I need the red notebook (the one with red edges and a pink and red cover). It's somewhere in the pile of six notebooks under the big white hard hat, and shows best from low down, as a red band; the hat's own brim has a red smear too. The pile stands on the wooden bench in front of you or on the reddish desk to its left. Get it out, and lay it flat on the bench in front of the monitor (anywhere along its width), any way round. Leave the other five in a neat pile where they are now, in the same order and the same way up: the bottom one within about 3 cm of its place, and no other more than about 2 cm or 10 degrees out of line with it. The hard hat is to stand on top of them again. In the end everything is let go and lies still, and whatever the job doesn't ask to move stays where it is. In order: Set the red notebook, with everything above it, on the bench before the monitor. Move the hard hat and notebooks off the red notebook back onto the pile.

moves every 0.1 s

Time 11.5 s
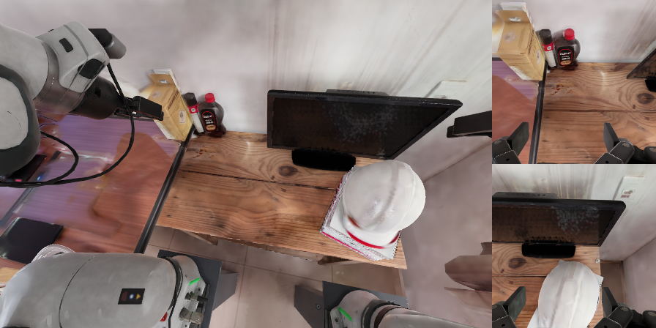C559 R596573307510586550599499484089e556530160 L429576335509587549598499482089e425529183

R508506494499503502500 L512510498497498499500
R517511488498506505500 L523519496495496498500
R516510489498505504500 L522517498496497498500
R514509491498505504500 L519514499496497498500
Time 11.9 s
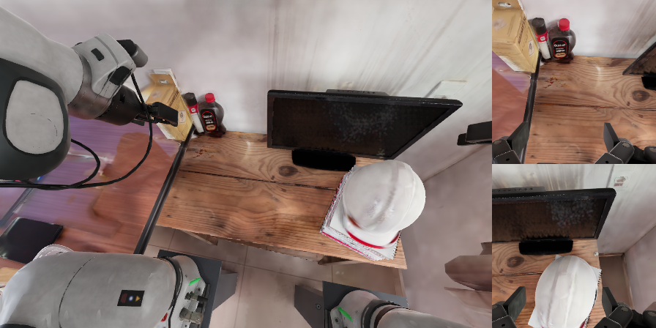C559 R601576303508588547597504476089e554529160 L436582334510589544599496487089e425527185

R515512490497508506500 L522518496493496497500
R521515486497509507500 L530524495492495497500
R514509491498505504500 L521515499495496498500
R511510492498505504500 L519514499496497498500
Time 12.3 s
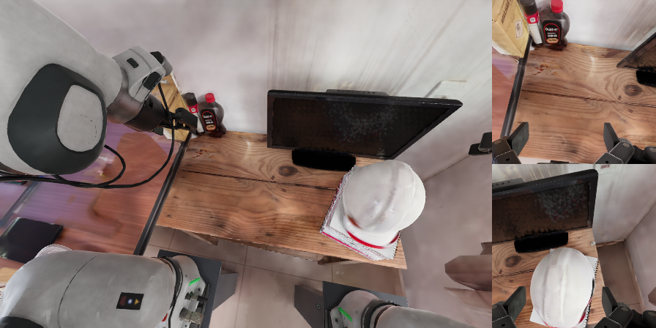C559 R608581299506590543593510466089e552528162 L446590332511592537599491493089e425522189

R514514490497507506500 L523518496494496497500
R520518487497508507500 L530524495492495496500
R513511492498505504500 L520515499495496498500
R511510493498505504500 L519513499496497498500
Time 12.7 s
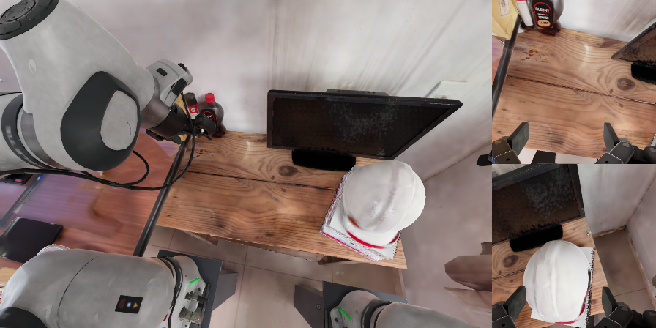C559 R613587295502592539588516456089e551525165 L455597331512595529599487500089e425517195

R514514491498508505500 L524517496494496497500
R519520488497509507500 L530524495492495496500
R512513493498505504500 L520516500495496498500
R510513495498505504500 L519513499496497498500
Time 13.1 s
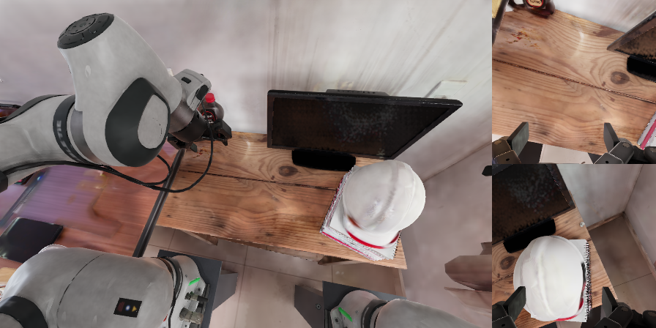C559 R619593291499593536582521447089e551521169 L464605329515597521598483508089e426511203

R512516493498508506500 L524517496494496497500
R516522489497509507500 L530524495492495497500
R511514494498505504500 L521516500495496498500e509489522
R509513495498505504500 L520513499496497498500
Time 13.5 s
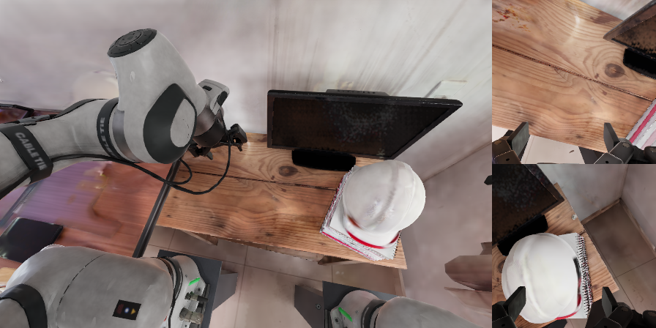C559 R624600287495594532574525438089e552517174 L474613328517598514597481515089e428506213

R510518494498507506500 L523516496495496497500
R513525491497509507500 L529525495492495497500
R509516496498506504500 L521517501495496497500
R507515496498505504500 L520514500495497497500
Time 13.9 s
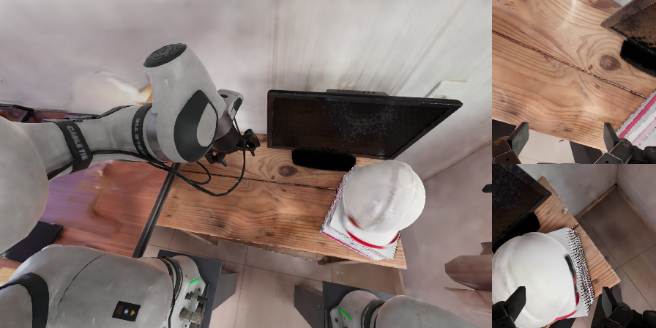C559 R627608284491595530565528429089e556512180 L483620327521598506595478523089e431503224

R508519495498507506500 L523516496494495497500
R511527493497508507500 L530524495492495497500
R508517497498505504500 L521516501496497498500
R505516498499506504500 L520514500496497497500
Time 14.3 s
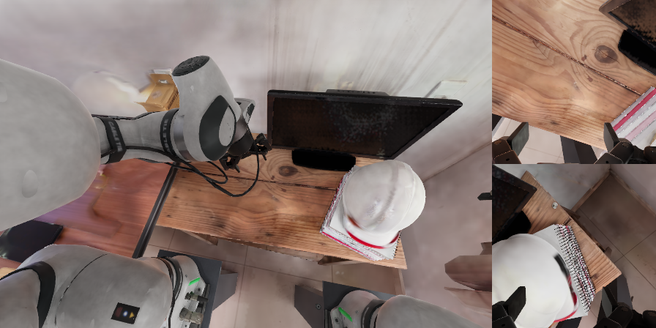C559 R630617282486595527555530422089e561508187 L492628325524597499593477530089e434501236

R504520497498508506500 L524516496494495497500
R507529496497509507500 L531525495492495497500
R505518500498505504500 L520517501495497498500
R504515501499505504500 L519513501495496497500
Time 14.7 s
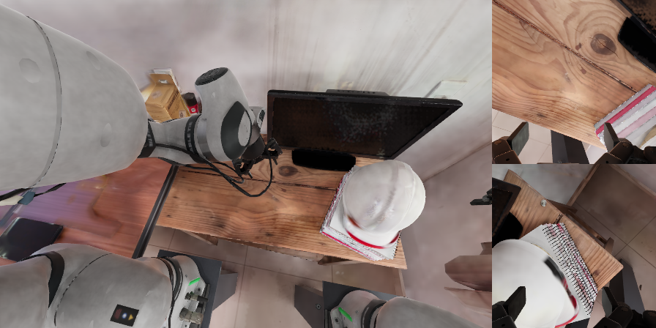C559 R632625280482595525545531416089e566505194 L501635324528596493590477537089e437500247

R502519498498508506500 L523515497494495496500
R504528497497509507500 L529523496492495496500
R504528501496509507500 L529525500492494496500
R502526501497510508500 L528521500492494496500
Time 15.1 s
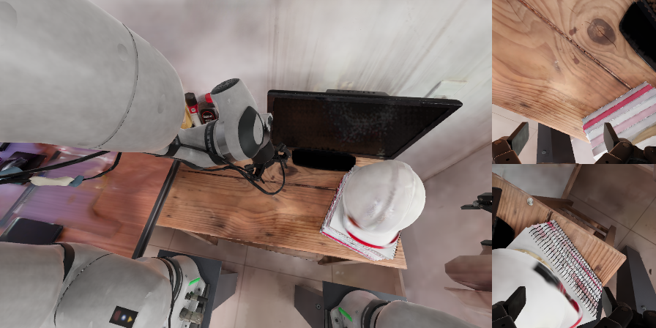C559 R633635279476594524530531410089e573502204 L510643323533593485585477547089e441502260

R502522500498509507500 L526517498493495497500
R501523501498509507500 L526519498492495497500
R500525502497510508500 L527520499491494496500
R501522501497507507500 L523517500493495496500
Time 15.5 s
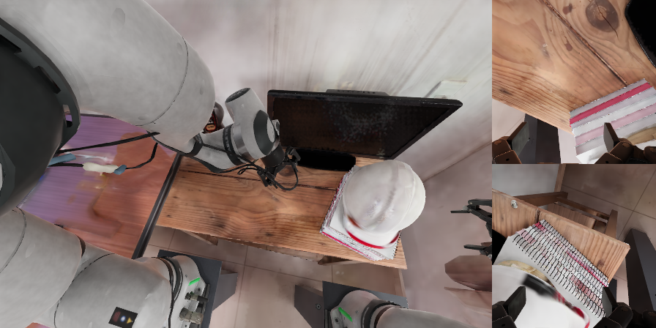C559 R632646279468592524511529405089e581502220 L522652322540588476579479557089e446508275

R500521502497508507500 L523518500493495496500
R498522503497512509500 L526518499491493495500
R499519500497508506500 L521515499492495496500
R500520503497507507500 L520517501492495496500
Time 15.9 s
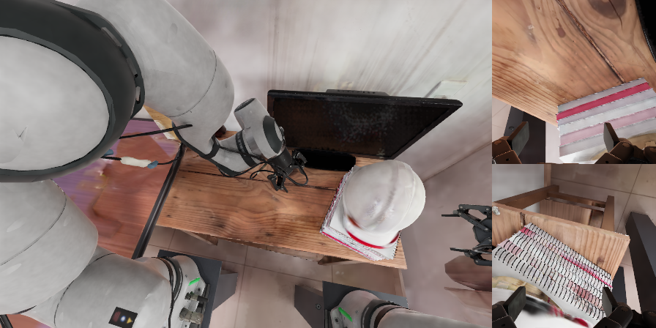C559 R632655279461589524495524403089e586504238 L531659322547583470573482566089e449515287

R497519506497512509500 L523515500490493496500
R497526501496514511500 L528520498488492494500
R497526502495513510500 L527522501489492494500
R497520506496513511500 L523517502489492494500
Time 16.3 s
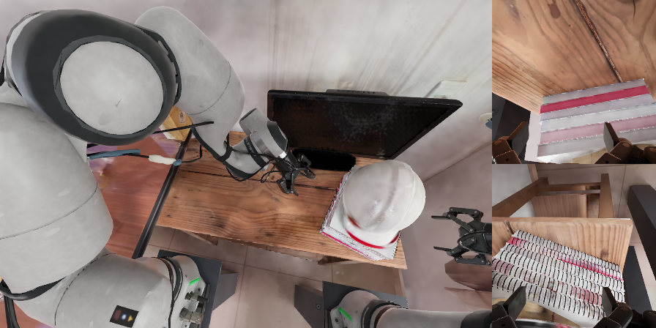C559 R629664280453584527472515405089e591511254 L541667321557573463564489576089e452525299

R498519504496513511500 L523514500488492494500
R498518503496514511500 L521514500488492494500
R497518503496514510500 L519514501489492494500
R498515504497510508500 L517512502491494495500
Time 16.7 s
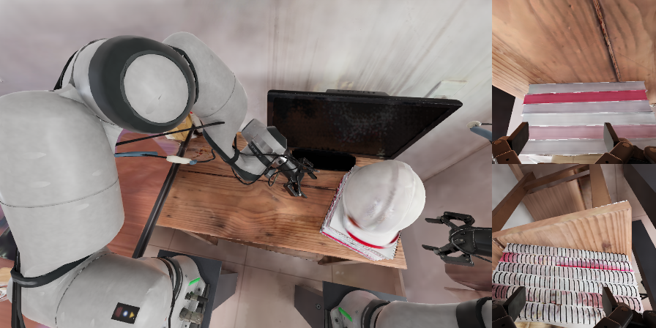C559 R628671280447578532452503412089e597519263 L549673321567562459554498584089e452535308

R498514503498507506500 L516510501493495496500
R499512503499504503500 L515509501497498498500
R498511502 L513508500
R499510502 L512508501
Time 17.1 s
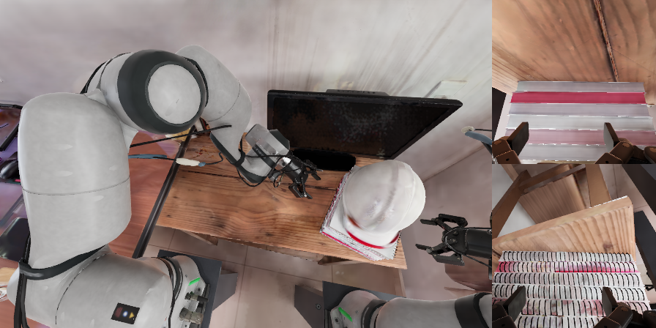C559 R627676281445577533448500415089e600523267 L554677321570558458552500586089e454541311

R499511502 L510509500
R499510501 L508509501
R500508501 L507507501
R500506501 L506505501
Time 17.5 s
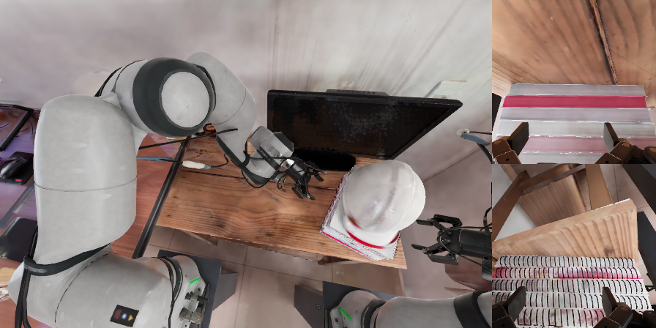C559 R626679282445577533448500415089e602525269 L557680321570558458552500586089e456545312

R500506501 L506505501
R499507501 L506506501
R499507501 L506507501
R500505501 L504505500
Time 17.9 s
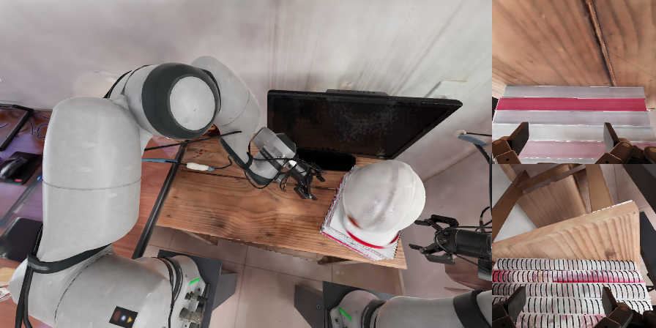C559 R626681282445577533448500415089e602527270 L559681322570558458552500586089e457547313

R501503500 L502502500
hold
hold
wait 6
R494509504 L507512496
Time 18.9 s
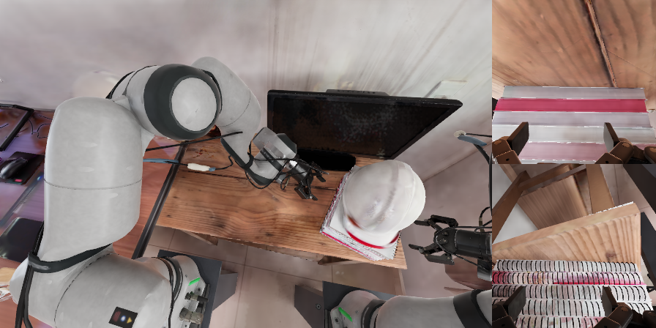C559 R626682282445577534448500415089e603528271 L560682321569558458552500586089e458549313

R488518507 L515523491
R485524507 L520530489
R488522507 L519527491
R491517507 L516520494500499500500
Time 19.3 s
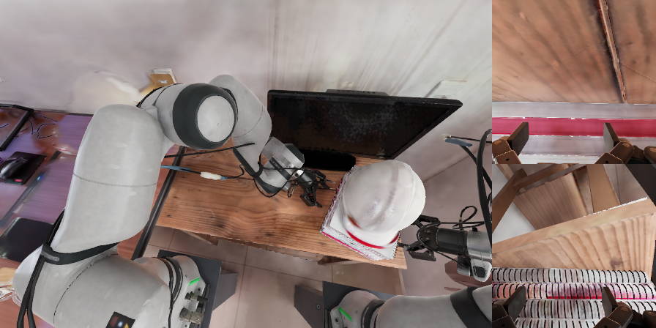C559 R620691285445577533448500414089e604533275 L567693317569559458552501585089e464558314

R491516507 L515520494
R492515505 L514519494
R493513505499500500500 L512516495
R494507504 L508509497
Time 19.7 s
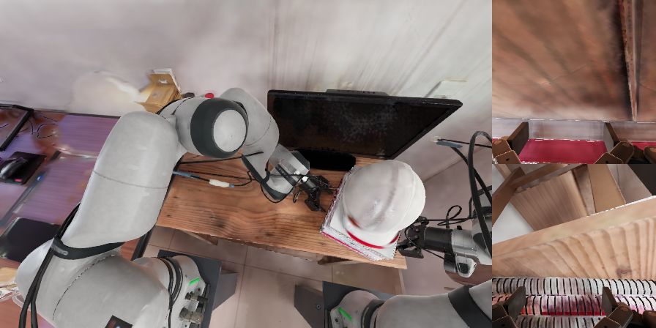C559 R617697287445577533448500414089e605537278 L572700314569559458552501585089e468565314

R493503505 L507505497
R494500504 L506502498
R494499503 L505502498
R494498504 L504502499
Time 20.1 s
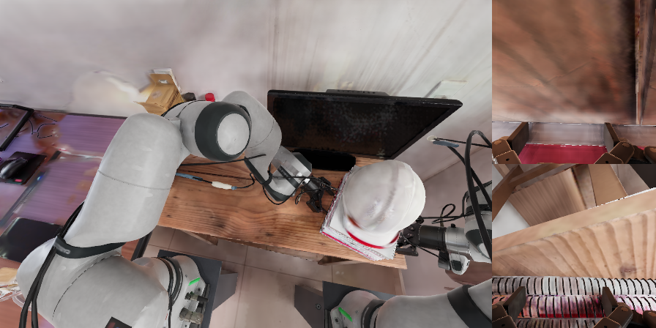C559 R614698288445577533448499414089e604537279 L573701313569559458552501585089e469566314

R494498504 L503502499
R492498505 L504503498
R490498506 L505503497
R490498506 L505502497
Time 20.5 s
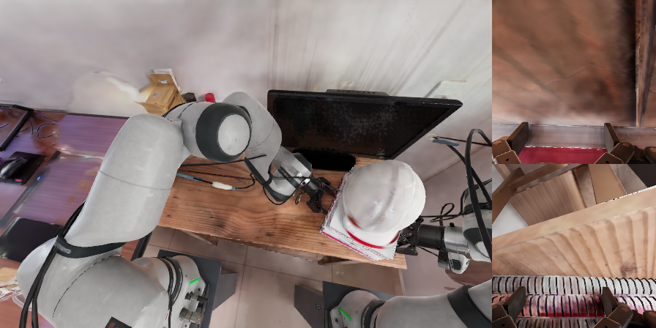C559 R614697289446578532448500414089e603536279 L574702314569559458552501585089e469567314

R488497507 L505502497
R487497508 L506503496
R485497509 L506503496
R484497510501501503500 L506503496
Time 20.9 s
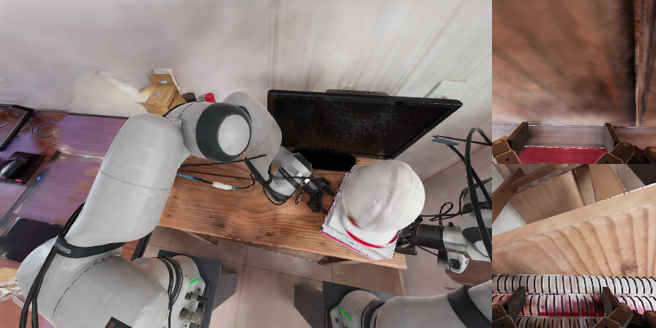C559 R614697289447578532448500414089e603536279 L574702314569559458552501585089e469567314

R485497509501501503500 L506503496
R500500500500500500500 L500500500
R500500500
hold
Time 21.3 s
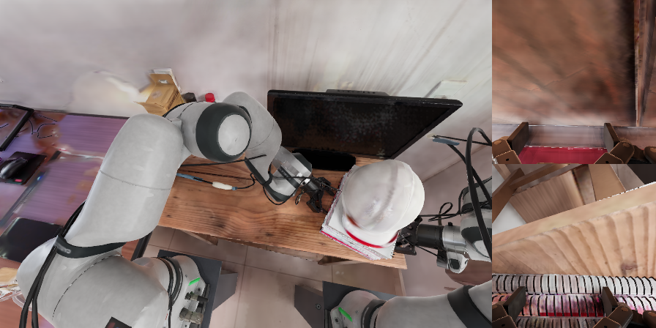C559 R613697289447578532448500414089e603536279 L574702314569559458552501585089e469567314

hold
R498499502 L502500499
R495498504501500501500 L503501498
R493497506 L504501498
R491496508501501502500 L505502497500501500500
R489495510502501503500 L507502496
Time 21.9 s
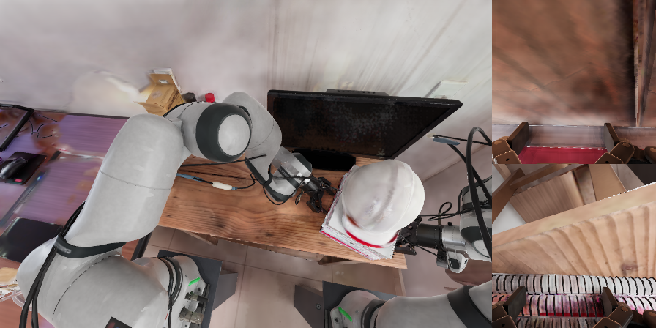C559 R613697289447579532448500414089e603536279 L574702314569559458552500585089e469567314

R489495510502501503500 L507502496
R490495510502501503500 L506502496
R491496509 L506502496
R491496508 L506502496
R491496509 L506502496
R491496509 L506502496
R491496508 L506502496
R491496508 L506502496
R491496509 L506502496
R497497505 L505499497
R503497501 L505496497
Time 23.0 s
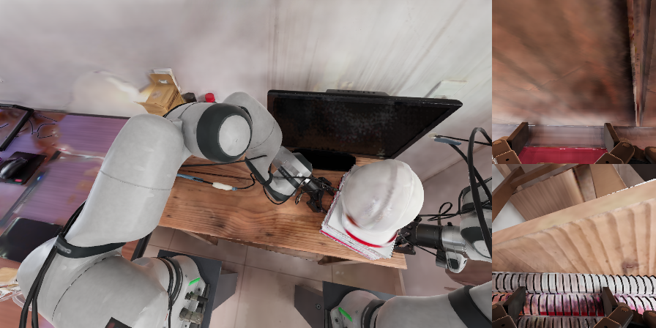C559 R613697289446578533448500415089e603536278 L574702314568559457553500585090e469567314

R507500498 L506492496
R510503495 L508488495
R506508495 L509483495
R500510499 L509481494
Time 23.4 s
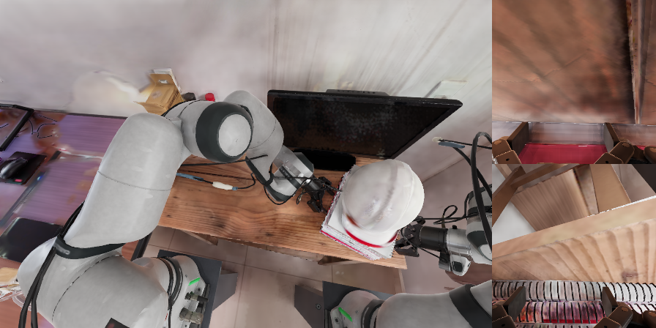C559 R616699288445576534448500415089e606538278 L574701314567561458552501585089e470565313

R497509502 L510474494499500497500
R497508503 L510469494498500497500
R498504502 L512472493498501497500
R498502502 L513479493498501497500
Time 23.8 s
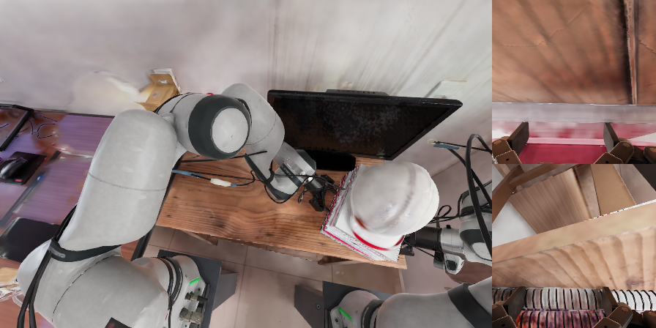C559 R615702289445576534448500415089e607541280 L575695313568561458552500585089e469561312

R498502501 L513487492499501497500
R498502502 L514489491
R497502502 L515488490498500497500
R497502502 L516488490498501497500
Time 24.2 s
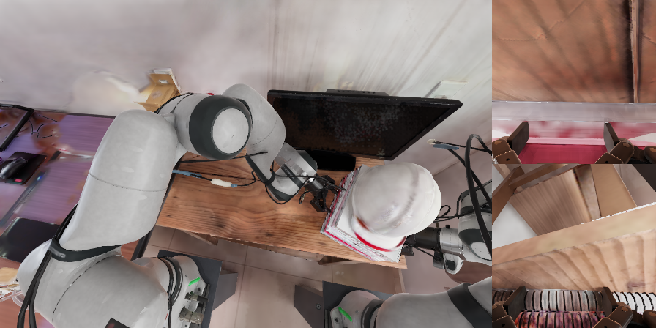C559 R615702289446577534448500415089e607541280 L576695312568561458552500585089e470561312

R496500502 L515488492498501497500
R494497504 L512488495
R491493506 L510489494
R489490507 L511488494
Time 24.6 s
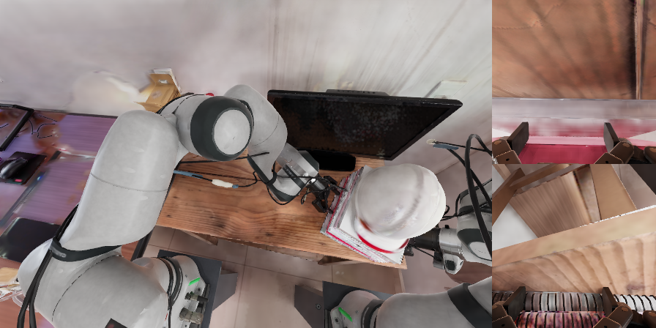C559 R615703289447578533448500415089e606541280 L577695312568561458552500585089e470561312

R487483509 L511487493
R485477510501501503500 L512487493
R486478510502500504500 L512487493
R486479510503500504500 L513485492
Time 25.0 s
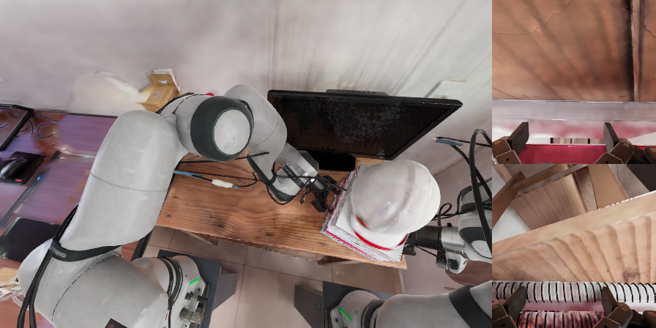C559 R614699289448579532447500415089e604537278 L576695312567561459552500585089e470561312

R487481510502500504500 L514483491498501497500
R487480509502500504500 L514482490498501497500
R486482510502500504500 L514482491498501497500
R486484510503500504500 L513483491498501497500
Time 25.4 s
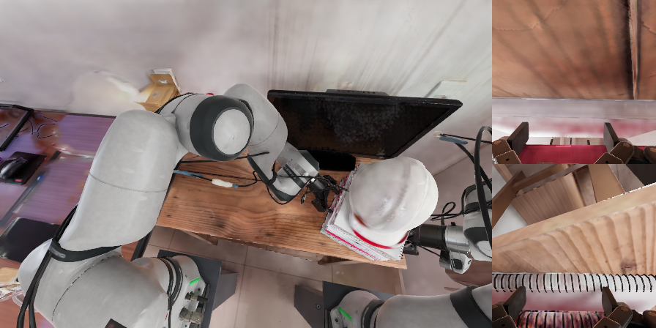C559 R615696289448579532447500415089e603534277 L576695312567562459552500585089e470560311

R486484509502500504500 L514483490498501497500
R487481510502500504500 L514482491498501497500
R487480510502500504500 L514481491498501497500
R486484510503500504500 L514482491498501497500
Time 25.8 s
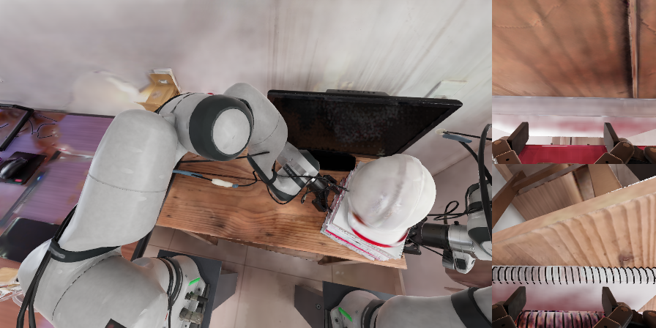C559 R615693289448579532447500415089e602532276 L576694312567562459552500585089e470560311

R486489509503500504500 L514483490498501497500
R487491510502500504500 L514483490498501496500
R487491510502500504500 L514483491498501496500
R487491510502500503500 L515483491498501496500
R487491510502500503500 L515483491498501496500
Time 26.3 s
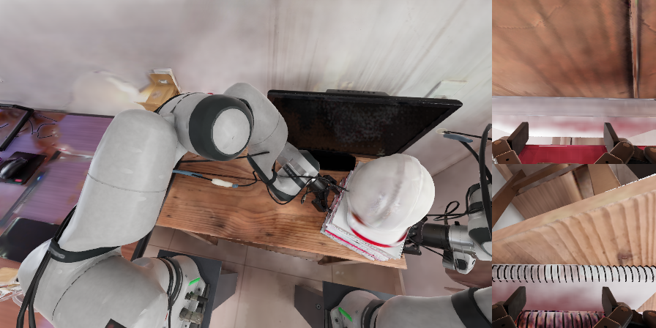C559 R614693289448579532447500415089e602531275 L576694312567562459552500585089e470560311

R487491510502500504500 L515483491498501496500
R487490510503500504500 L515483491498501496500
R487490510503500504500 L515483491498501496500
R487490510502500504500 L515483491497501496500
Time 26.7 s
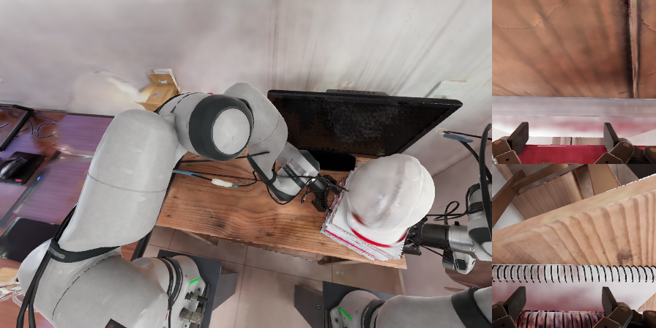C559 R614693289448579532447500415089e602531275 L576694312567562459552500585089e470560311

R487491510502500504500 L515483491497501496500
R487491510502500504500 L515483491497501496500
R487491510502500503500 L515483491498501496500
R487491510502499503500 L515483491498501497500
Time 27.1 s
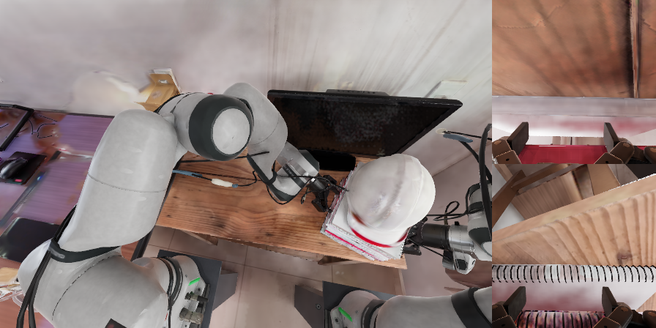C559 R614693288448579532447499415089e602531275 L576694312567562459552500585089e470559311

R482486513503499504500 L509479493498500497500
R476481515503498504500 L502474494498499496500
R464480519503497504500 L490473497497498496500
R456484521502496503500 L482476499497497496500
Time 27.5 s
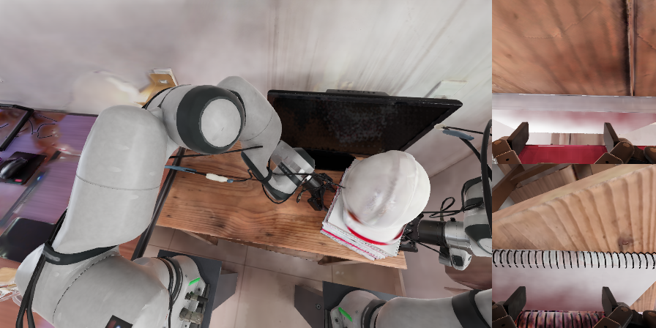C559 R608690291446579531449500414089e598528274 L570691314568562461550500587089e466555312

R452489523502496503500 L478482500498497496500
R454491522502496503500 L479483499498497496500
R460491519502497503500 L487482498498498496500
R460491519502497503500 L487481498498498496500
